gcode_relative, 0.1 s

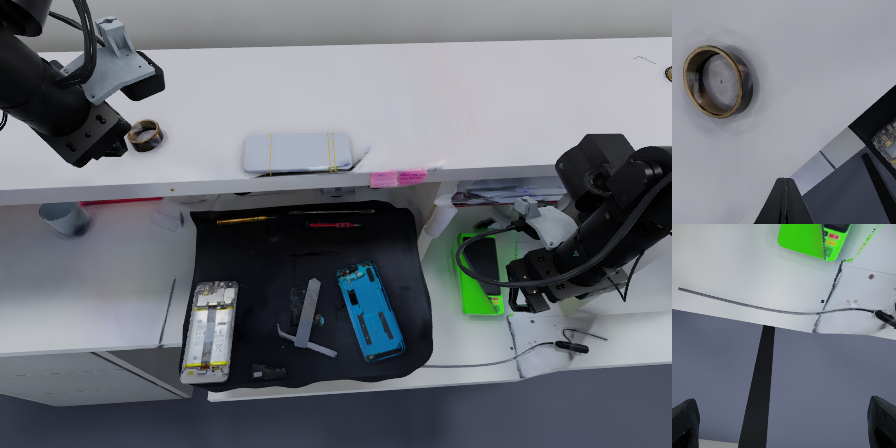R 237 -315 102, -1 0 -100, 21 -98 0, 82. L 397 239 250, 38 -6 -92, -66 -72 -23, 1. Camera 55 -1 570, 56 -6 -83, -6 -100 3

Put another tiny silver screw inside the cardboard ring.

T1 G91 G1 X0.0 Y0.0 Z0.0 A0.0 B0.0 C0.0 S81.1
T2 G91 G1 X22.6 Y1.8 Z0.8 A-0.7 B-1.0 C2.3 S0.0
